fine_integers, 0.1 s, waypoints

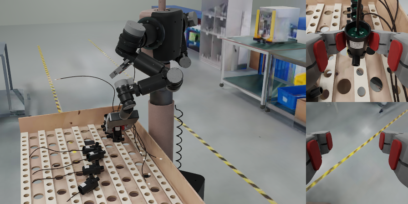R 536 -405 193, 76 1 -65, 2 -100 1, 106. L 128 316 113, 50 -61 -62, -78 -63 -1, 40. Base. Camera -725 1818 896, 37 -86 -34, -92 -39 0
53611,-40512,19309,-28560,-293,-13063,10599,12837,31631,11293,22860,-10992,11214,4015,0,0,0

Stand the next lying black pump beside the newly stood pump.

53575,-40565,19301,-28608,-281,-13011,10600,12548,31290,11293,22824,-11190,11486,3942,0,0,1
